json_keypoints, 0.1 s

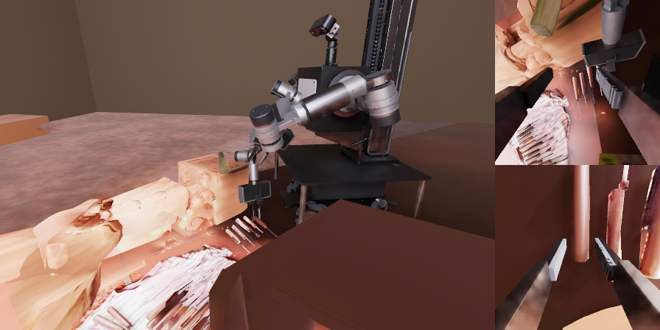R 277 -53 20, -4 19 -98, 90 42 4, 34. L 295 34 353, 40 -36 -84, -91 -29 -30, 50. Camera 436 1045 702, -10 -93 -34, -99 10 0
{"right": {"points": [282.1, -76.6, 137.1, 252.4, -64.7, 18.4, 301.1, -41.9, 20.7]}, "left": {"points": [246.8, 76.9, 454.0, 262.9, 23.5, 342.1, 326.3, 44.0, 363.4]}}

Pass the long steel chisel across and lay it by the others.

{"right": {"points": [282.1, -76.6, 137.1, 252.0, -64.9, 18.4, 301.3, -41.9, 20.6]}, "left": {"points": [246.7, 76.8, 454.1, 263.0, 23.5, 342.2, 326.2, 43.9, 363.4]}}
